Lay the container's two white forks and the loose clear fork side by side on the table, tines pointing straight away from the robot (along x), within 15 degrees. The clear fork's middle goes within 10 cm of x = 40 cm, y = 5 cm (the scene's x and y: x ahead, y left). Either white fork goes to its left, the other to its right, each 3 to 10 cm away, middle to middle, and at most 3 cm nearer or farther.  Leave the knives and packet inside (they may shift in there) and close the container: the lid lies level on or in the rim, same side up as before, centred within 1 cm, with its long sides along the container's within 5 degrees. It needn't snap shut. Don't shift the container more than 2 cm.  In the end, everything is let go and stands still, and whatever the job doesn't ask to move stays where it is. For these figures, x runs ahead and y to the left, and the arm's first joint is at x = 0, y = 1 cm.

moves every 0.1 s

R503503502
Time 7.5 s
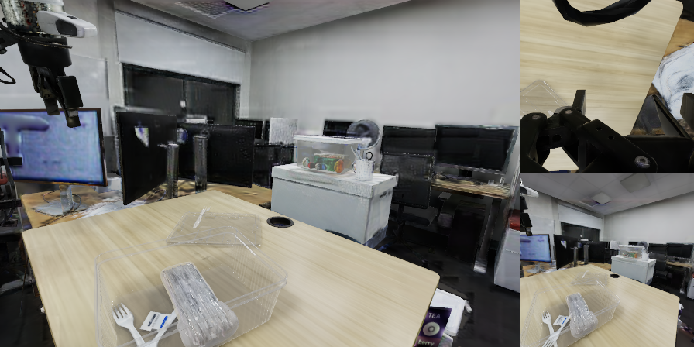C513 R389507394492595529416478550088e333443272

R505506505499498500500
R512514512498496499500
R519520519498494499500
R526526525497492498500
R531529528496491498500
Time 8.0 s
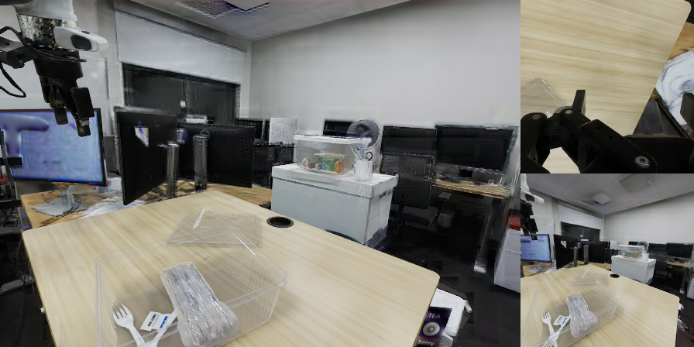C513 R393513398491596526414479547088e337439278

R533529531496491498460
R534529532496491498460
R534529532496491498460
R534529532496490498460
R535528532496490498466
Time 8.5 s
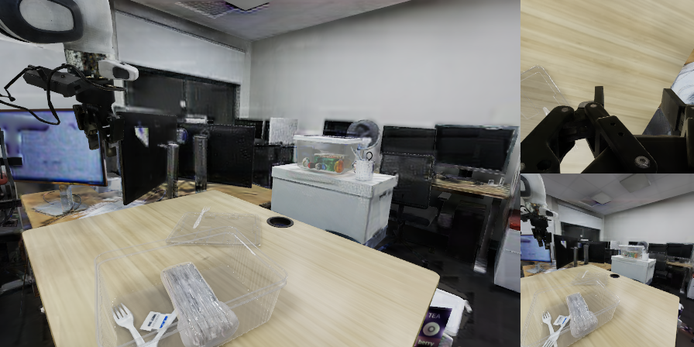C513 R402525407490597521410482539053e347431294

R535528532496490497476
R535529533496491497485
R535529533496491497494
R535529533496491497500
R536529532496490497500
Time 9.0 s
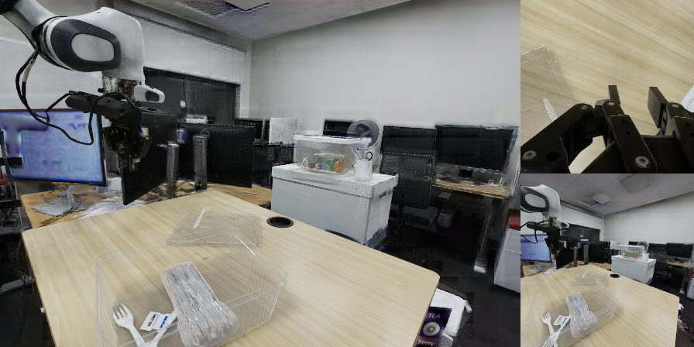C513 R412536417490598515406486530033e357428313

R536530532496490496500
R536530532497490496500
R536530532497491496500
R536530532497491496500
R536530532497491496500
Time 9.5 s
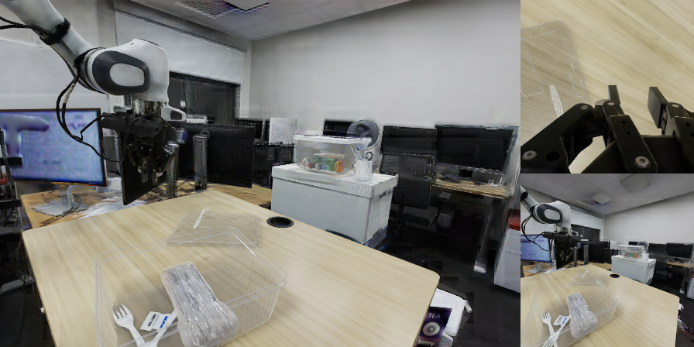C513 R422547427491599510403490521033e366431331

R536530533497490496500
R536530533497490496500
R537530533497490496500
R537530532497491495500
R538530532497491495500
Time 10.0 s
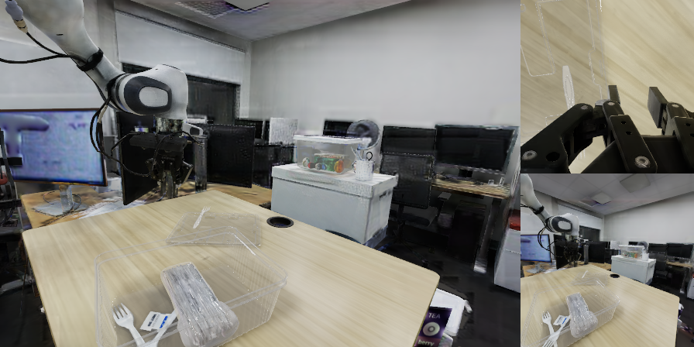C513 R431558437494600505401493511033e374437347

R538531532497491495500
R536529530497491496500
R530522524498493497500
R528518521499494497500
R525514517499494497500
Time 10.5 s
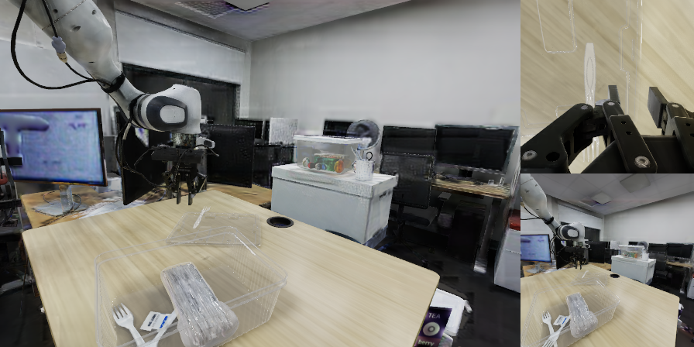C513 R439568445497600502400497503033e380446359

R522511515499495497500
R520509513499495498500
R517508511499496498500
R514505508499497498500
R513504506499497499500
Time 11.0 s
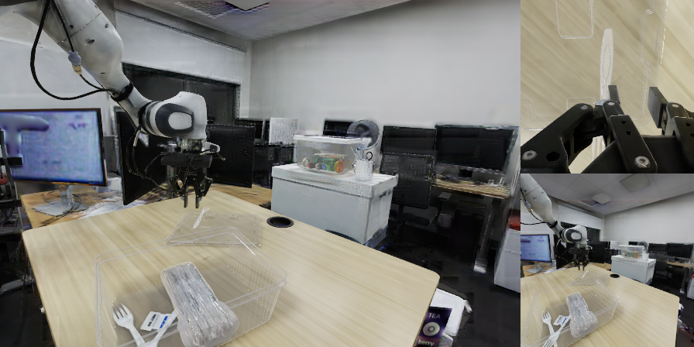C513 R443572449499600501400499500033e382450363

R512503506499497499500
R512503506499497499500
R512504505499497499500
R511504505499497499500
R509502503499497499500
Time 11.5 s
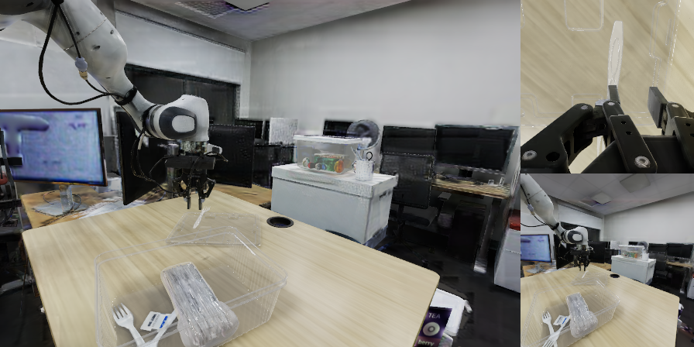C513 R445574451500600501400500498033e383453365

R508500502
R507498501
R506498500
R506498500
R506498499
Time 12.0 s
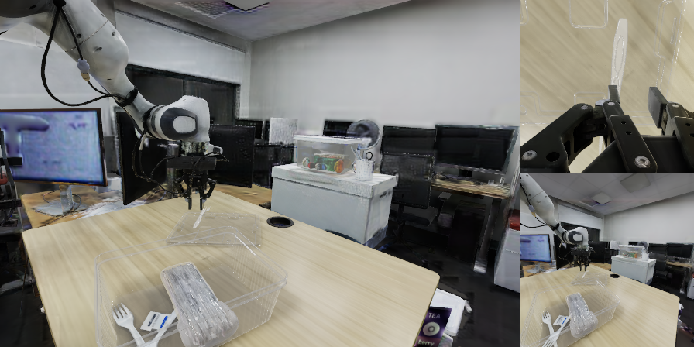C513 R446574452500600501400500497033e384453366

R505498499
R502499499
hold
hold
R498500501
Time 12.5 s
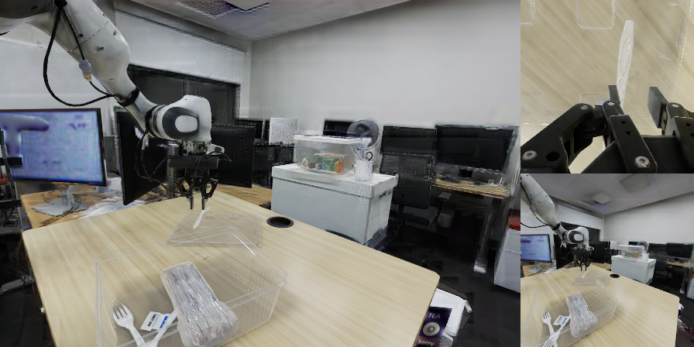C513 R448574451501600500400501496033e384454366

hold
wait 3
R502502499500502500500
R503505500
R504507500500504500500
R505508501500505500500
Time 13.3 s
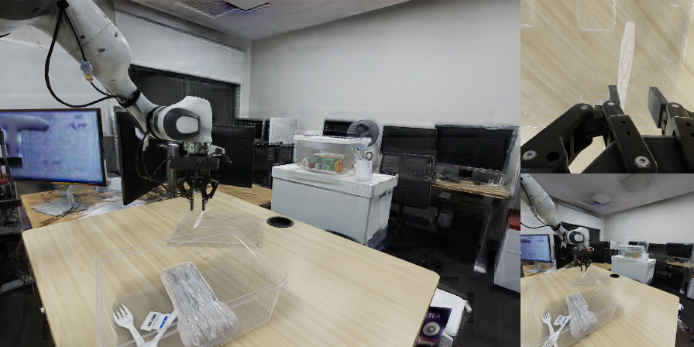C513 R448575451500600499400500496033e385454366

R506509502500506500500
R506508503500506500500
R504509503501505500500
R502509503501504500500
R501508503501504500500
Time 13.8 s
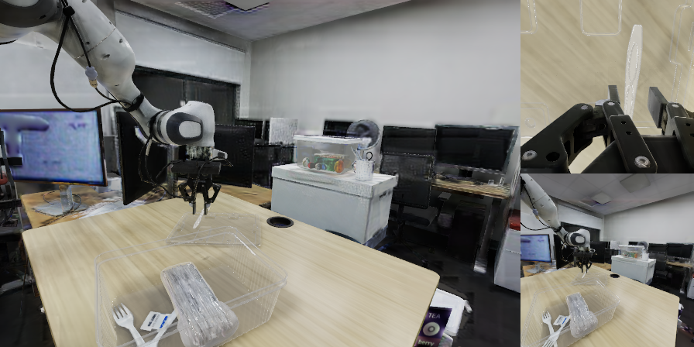C513 R450578450500600498400500499033e386456367

R500506504501504500500
R500505505502503500500
R500504505502503500500
R500504504502503500500
R500505505502503500500
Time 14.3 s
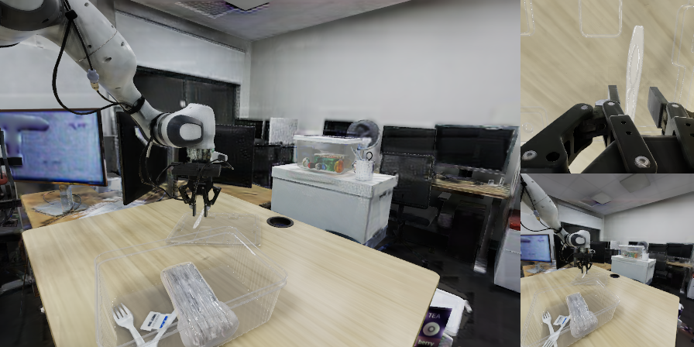C513 R450580450500600498400500499033e386457368

R500505505502503500500
R500505505502503500500
R500505505503503500500
R500505505503503500500
R500505505503503499500
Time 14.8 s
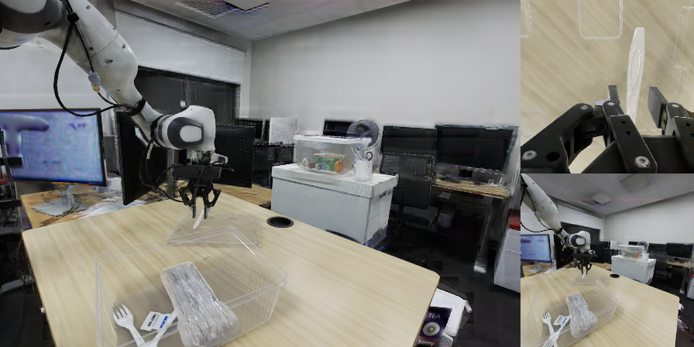C513 R450581450499600497400499500033e387458369

R500506506503503499500
R500506506503503499500
R500506507503503499500
R500506507503503499500
R501506507504503499500
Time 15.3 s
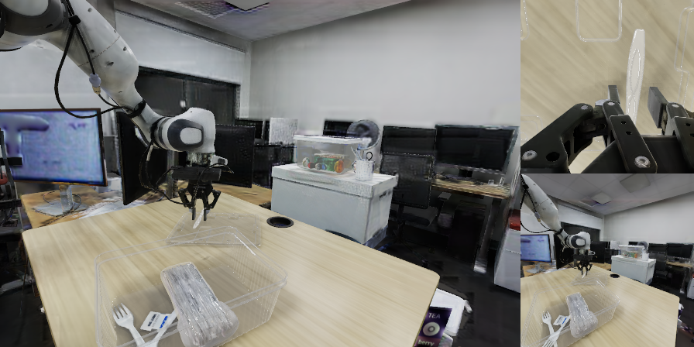C513 R450583450499600496400499499033e387459369

R501506507504503499500
R501506507504503499500
R500506507504503499500
R500505507504503499500
R500505506503503499500
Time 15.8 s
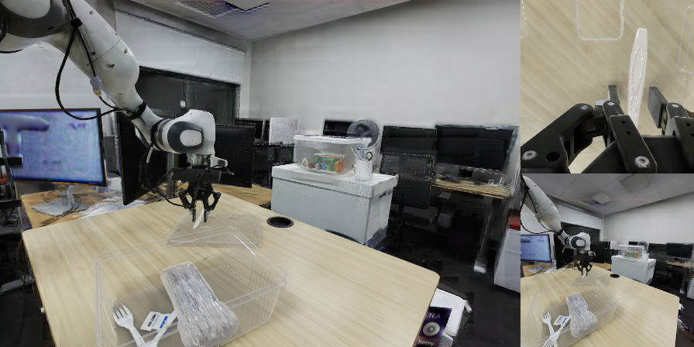C513 R450584450499600497400499499033e387459369

R500506506503503499500
R500508506503503499500
R500509506503503499500
R500510506503503499500
R500511506503503499500
R500512506503503499500
R500514506503503499500
R500500500500500500500
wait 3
R500500500500500500466
R500500500500500500466
R500501500500500500469
R499501499500500500478
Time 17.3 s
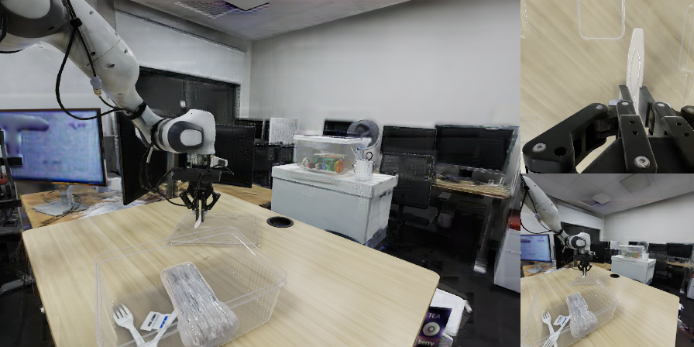C513 R450584450499600497400499499013e387459369

R499501499500500500486
R499501499500500500486
R499501499500500500486
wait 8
R499496499
R499492499
R497481498502501500490
R495471496503502500490
R488467489503504500490
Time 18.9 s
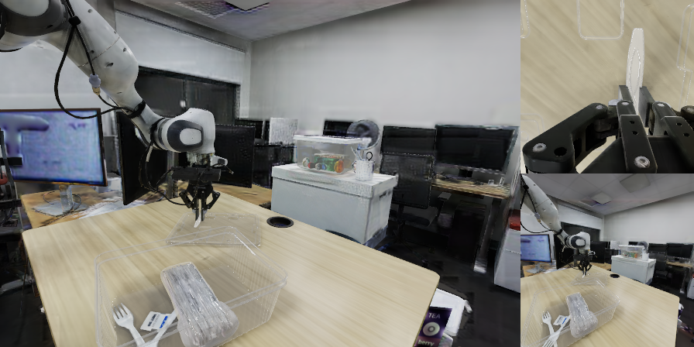C513 R450582450499600497400499500013e386458369

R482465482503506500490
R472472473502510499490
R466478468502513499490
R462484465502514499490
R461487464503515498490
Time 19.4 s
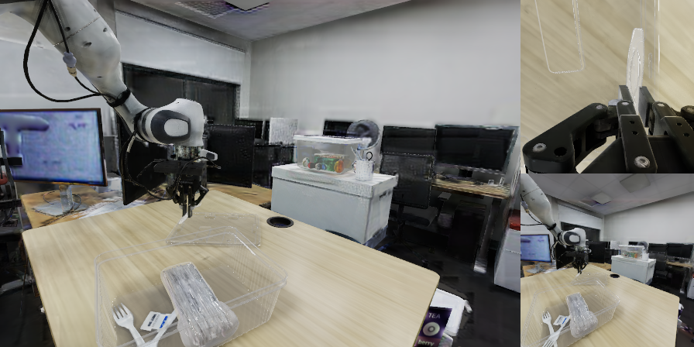C513 R440577441498600497401498510013e381449362

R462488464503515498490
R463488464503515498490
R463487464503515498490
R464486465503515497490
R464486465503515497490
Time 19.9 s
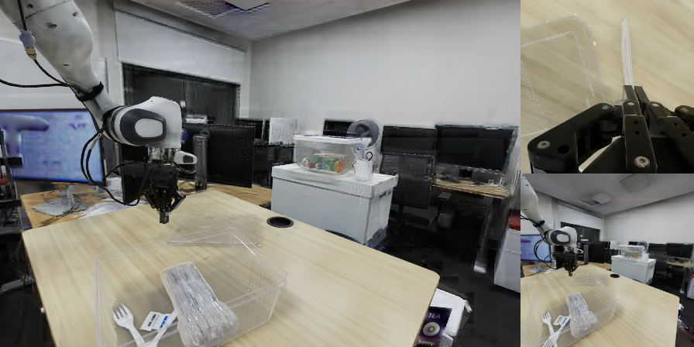C513 R426577428497600497404498527003e374441353

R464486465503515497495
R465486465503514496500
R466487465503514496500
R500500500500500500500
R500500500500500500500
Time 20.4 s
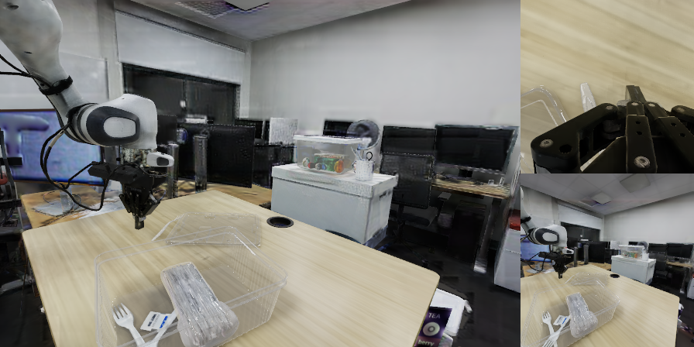C513 R415577418497600496407498538000e369435344

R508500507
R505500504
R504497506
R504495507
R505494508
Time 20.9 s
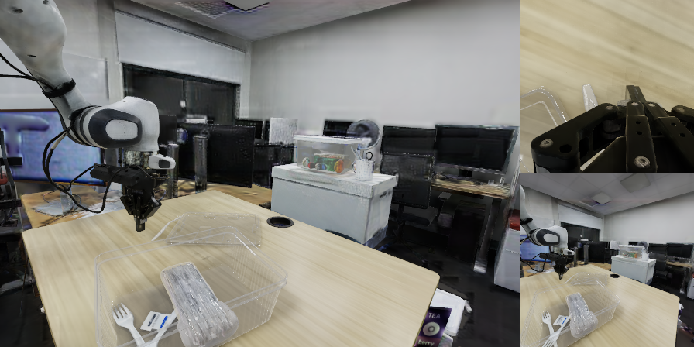C513 R416579418496600495407498537000e370436346

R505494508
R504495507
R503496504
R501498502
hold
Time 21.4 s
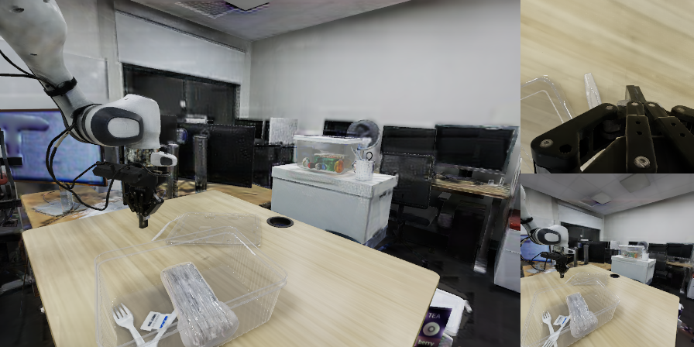C513 R417577420497600497407499537000e370436346

hold
hold
hold
hold
hold
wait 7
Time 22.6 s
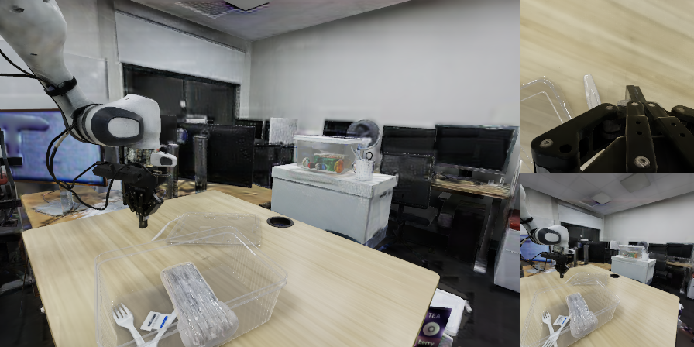C513 R417577420497600497407498538000e370436346

R503500502500498499524
R506500504500497498524
R514500511500492495522
R520501516500488493513
R519502515500489493505
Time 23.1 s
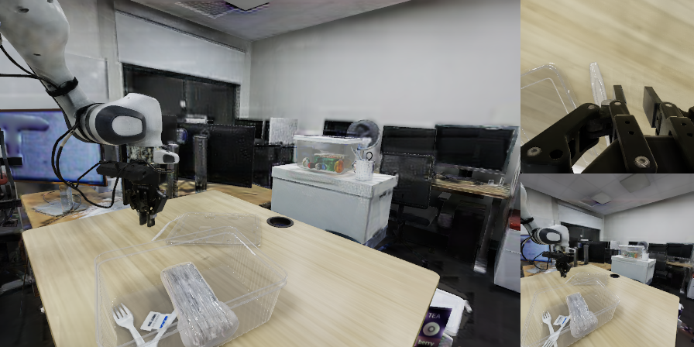C513 R419576422500600496406501534024e370436347

R519503516500489493500
R519504516500489493500
R518504516501488493500
R517504515501489494500
R515504513502490495500
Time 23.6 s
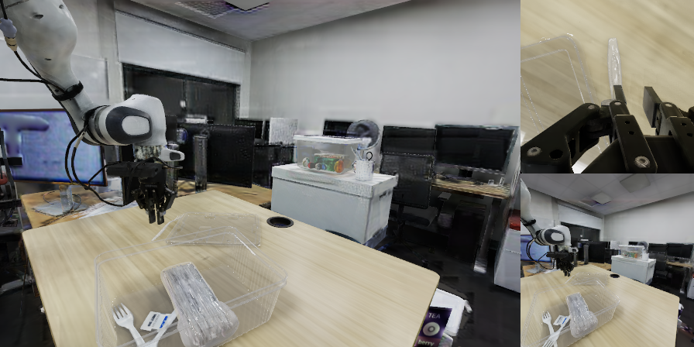C513 R424576426506600496403507525024e371438350

R512503511502492495500
R512503510502492495500
R513503510502492495500
R513502510502492495500
R513502510502492495500
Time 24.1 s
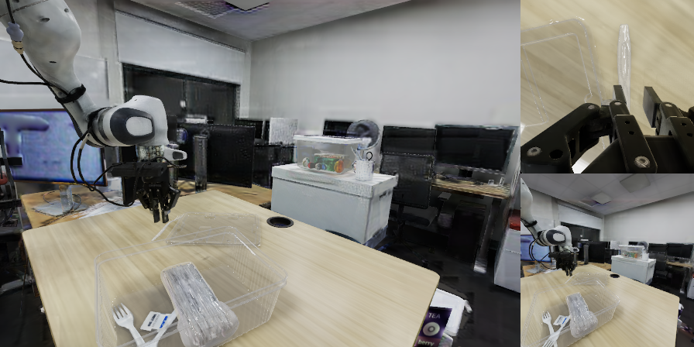C513 R426577429509600496402510519024e372439352

R511502508502493496500
R509503506502495497500
R508503504502495497500
R507502504502496497500
R507502503502496497500
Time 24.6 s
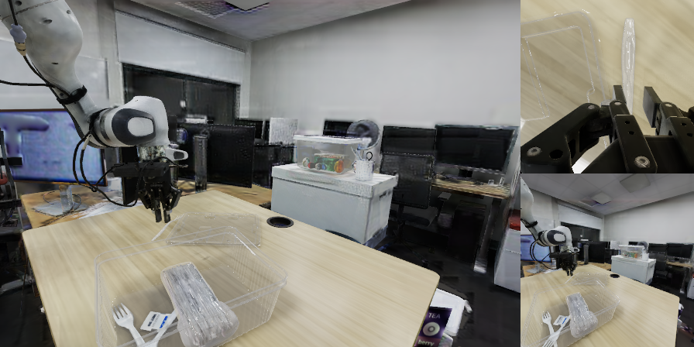C513 R427577430510599497402510518024e372440352

R507502503502496497500
R506502502501497498500
R503502500
hold
hold
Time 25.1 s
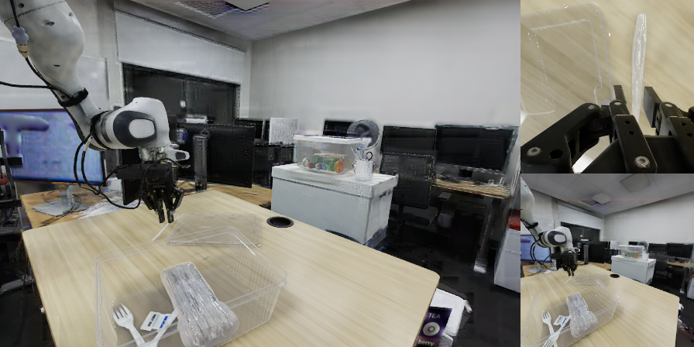C513 R429577431512599498402512515024e373440353

R498499500
R498499499
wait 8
R498501499
R497504498500499500500
R496504498
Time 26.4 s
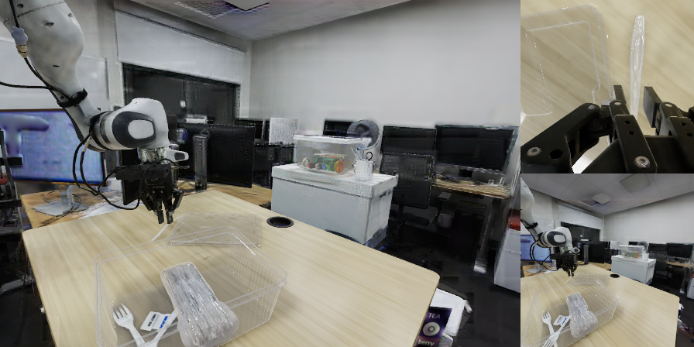C513 R429578430512599498402512514024e372440353

R496506498
R495507499500498500500
R496507499
R497508500
R499510501
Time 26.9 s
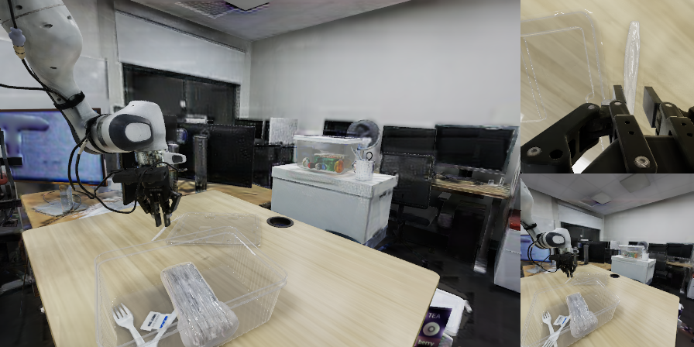C513 R427580429512599498402512513024e372440353

R500509502
R500509503
R501509503
R501509503
R500509503
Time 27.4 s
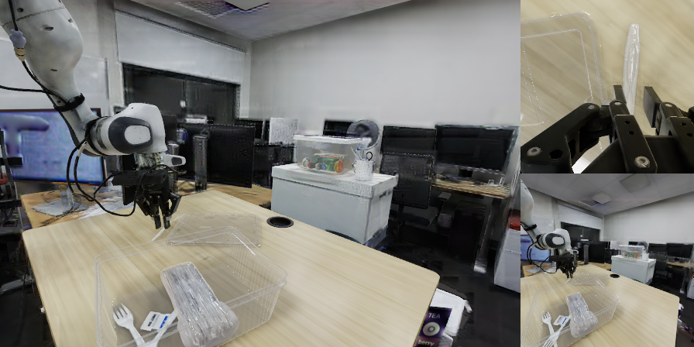C513 R427581429512599498402512513024e372441354

R500509504
R500509504
R500509504
R500509504
R500509504
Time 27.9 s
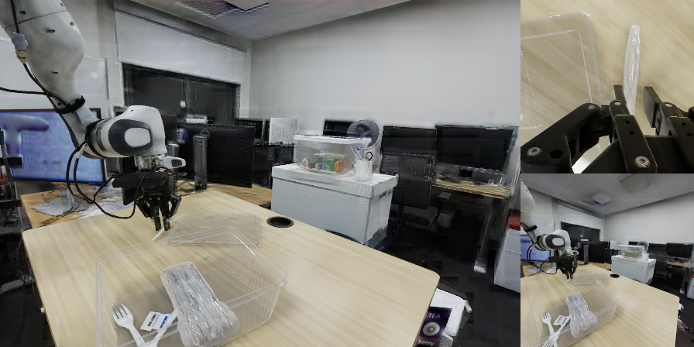C513 R427583428512599498402513513024e373441355

R500509504
R500509504
R500510504
R500510504
R500510504
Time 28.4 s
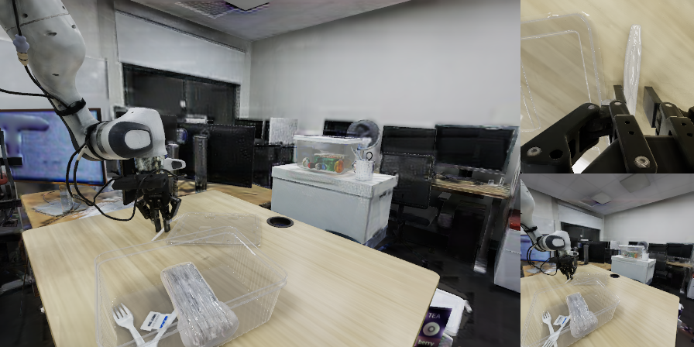C513 R427584429513599498402513513024e373442356

R500510504
R500512504
R500513504
R500500500
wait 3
R500500500500500500476
R500500500500500500476
R500500500500500500478
R500500500500500500486
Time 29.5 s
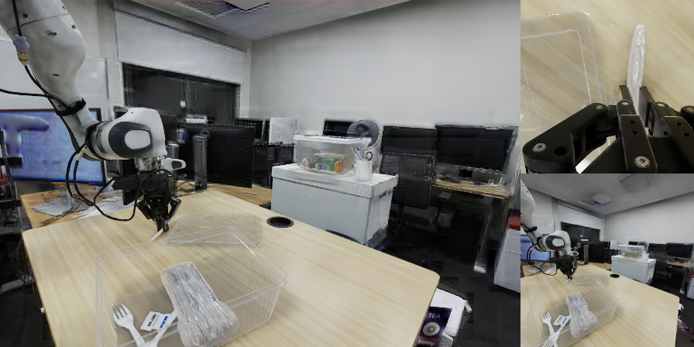C513 R427584429513599498402513513013e373442356

R500500500500500500486
R500500500500500500486
hold
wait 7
R500496500500500502490
R499491500500500503490
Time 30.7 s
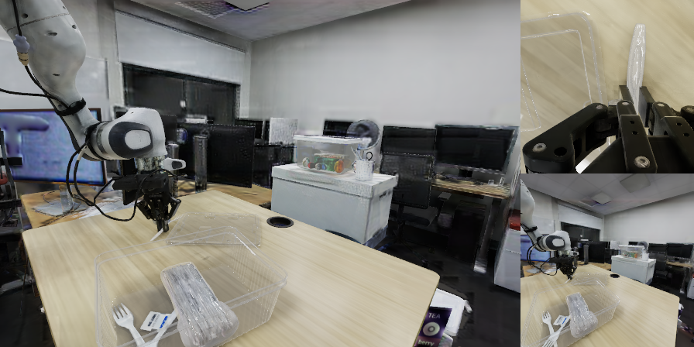C513 R428584429512599498402513513013e373441355

R497481499501501507490
R494472497501502510490
R487470491501505511490
R481471487501507510490
R470480480500511508490
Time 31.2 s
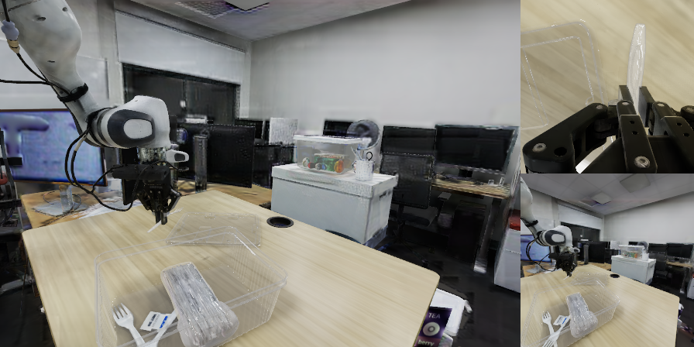C513 R426576427505600500402505518013e373438349

R462488474500513506490
R456494469500517505490
R454496467500518504490
R454496468500519502490
R456495469501519501490
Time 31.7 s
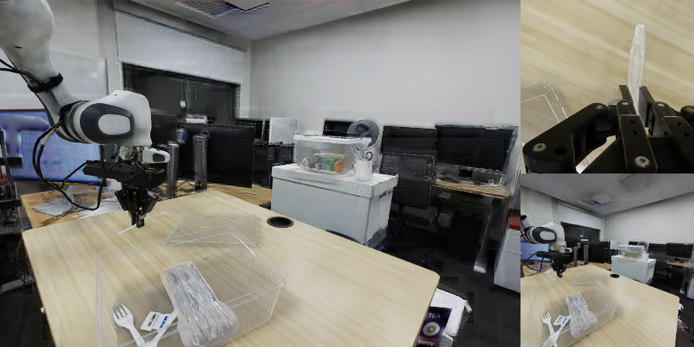C513 R413575416500600498407501537013e368433340

R458496470502519500490
R460496471502519500490
R471496479502514500490
R476499482502512500490
R480502485502511499490
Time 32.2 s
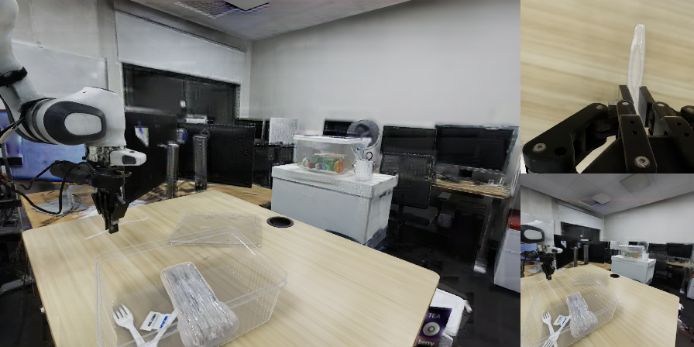C513 R401575407500600499415500553013e364430331

R485503490501508499490
R488508494501506499490
R492510498501505500490
R494512500501504500490
R496511501501503500490
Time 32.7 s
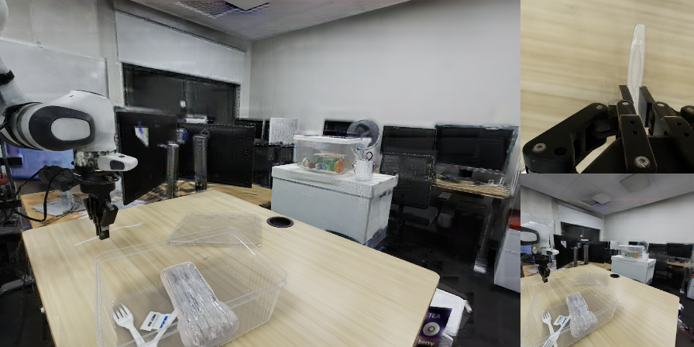C513 R398578403500600499418501557013e363430330

R497512503
R497513504
R497514505
R497513506
R498512506
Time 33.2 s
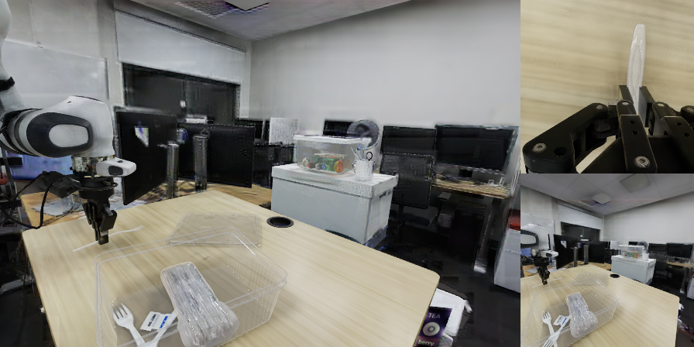C513 R398581403501600499418501557013e364430332

R498510506
R498508506
R498507506
R498506506
R498505507
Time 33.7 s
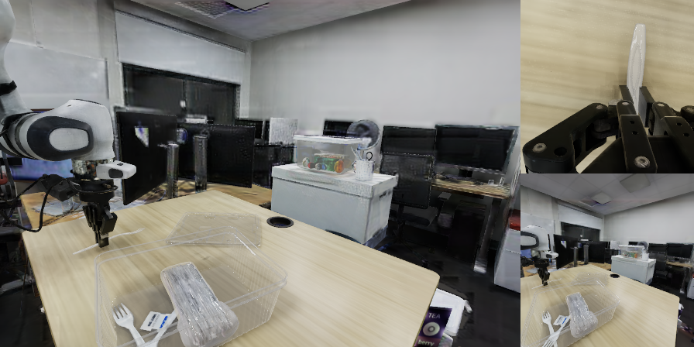C513 R398583403501600499418501557013e364431334

R498505507
R498504507501503501514
R498504506500502501511
R500503505500501500511
R502501503
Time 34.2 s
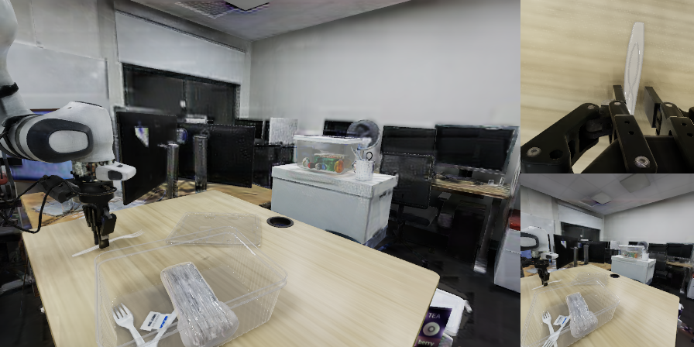C513 R397584404500600500419500559024e364431335

R502500502
R502500500
R502499499
R501499499
hold
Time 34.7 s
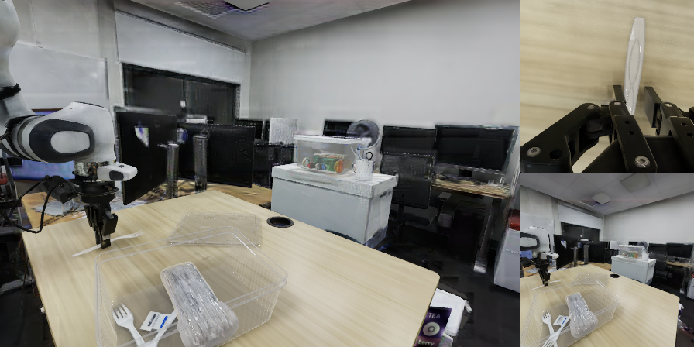C513 R397584404500600500419500559024e365432336

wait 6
R500495499
R500492499
R501482498500502500500
R502473496499503501500
R506469489499509501500
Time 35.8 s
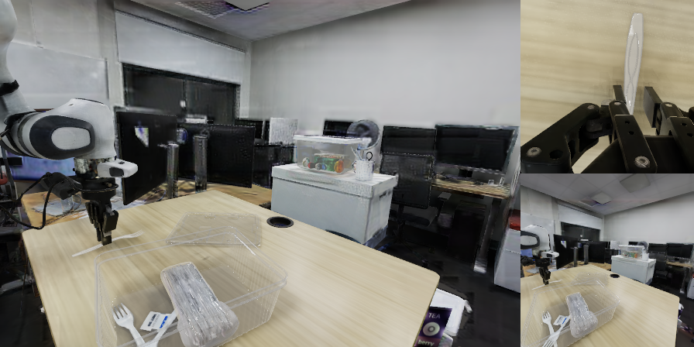C513 R398581405501600501421500561024e364431333

R510467482498514502500
R514469475498520502500
R517472470497524503500
R518475467497526503500
R517477466497526503500
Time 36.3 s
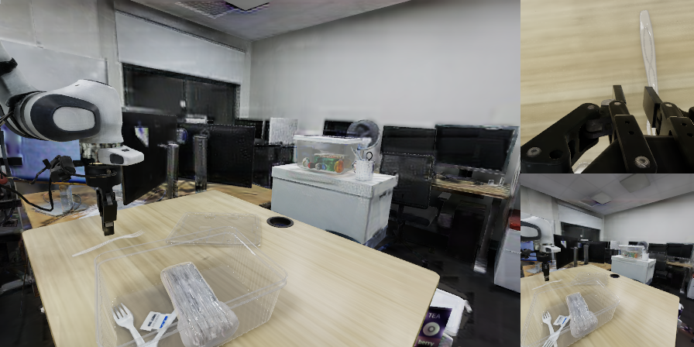C513 R405572399498600499440500580024e362429323

R516477466497527503500
R515477466498527503500
R515477466498527503500
R515477466498527503500
R515477466498527503500
